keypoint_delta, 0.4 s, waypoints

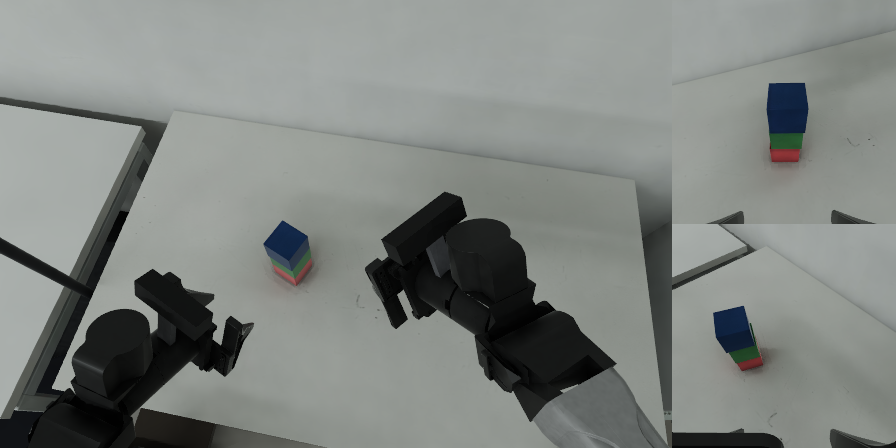R 85 573 192, -49 61 62, 78 0 62, 74. L -163 629 149, 49 48 72, 83 0 -56, 74. Camera 767, 0 90 43, 100 1 0

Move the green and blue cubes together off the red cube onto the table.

R615474443587512581617512481 L549533575504502496497502501
